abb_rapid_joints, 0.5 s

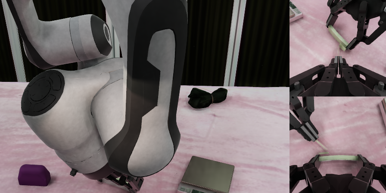R joints 60 24 -15 -138 -74 158 91, 375 67 17, 47 -17 -87, -33 -94 1, 73. L joints -13 37 4 -110 -23 109 107, 447 104 30, -60 -24 -77, -51 85 13, 2. Camera -133 -56 485, 88 11 -46, 13 -99 0
T_ROB_R: MoveAbsJ [60.1,24.1,-15.5,-137.5,-73.6,157.9,91.0], vmax, fine, tool0;
T_ROB_R: g_MoveTo 72.8;
T_ROB_L: MoveAbsJ [-12.6,36.8,4.1,-109.6,-23.1,108.7,107.3], vmax, fine, tool0;
T_ROB_L: g_MoveTo 2.0;

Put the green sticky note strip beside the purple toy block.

T_ROB_R: MoveAbsJ [59.9,22.4,-15.5,-138.6,-72.9,157.6,89.7], vmax, fine, tool0;
T_ROB_R: g_MoveTo 32.6;
T_ROB_L: MoveAbsJ [-6.4,32.1,5.3,-114.3,-29.0,110.6,111.6], vmax, fine, tool0;
T_ROB_L: g_MoveTo 0.0;
